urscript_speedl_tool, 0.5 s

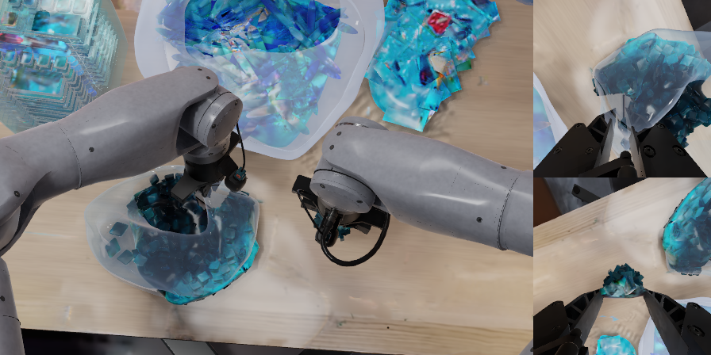R 106 966 241, 0 100 0, -91 0 40, 51. L -98 1032 304, -1 99 -17, -61 -14 -78, 13. Camera 1098, 0 95 30, 100 0 0

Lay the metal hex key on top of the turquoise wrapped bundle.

speedl(in_tool([0.000, 0.000, 0.000, 0.00, 0.00, 0.00]), a=5) # right
rq_move(107) # right
speedl(in_tool([0.003, 0.006, 0.021, -0.02, -0.01, -0.01]), a=5) # left
rq_move(215) # left
